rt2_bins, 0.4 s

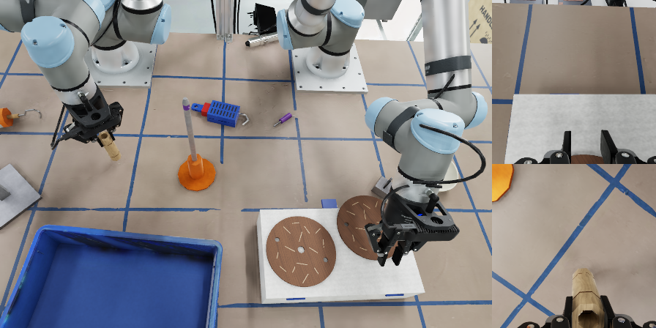R 411 -294 126, 0 0 -100, 60 -80 0, 29. L 721 358 143, 50 1 -87, 2 -100 0, 30. Camera 878 10 813, -50 6 -86, 2 100 6

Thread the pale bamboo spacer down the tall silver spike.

0 129 128 128 128 128 128 254 139 104 129 128 128 128 167
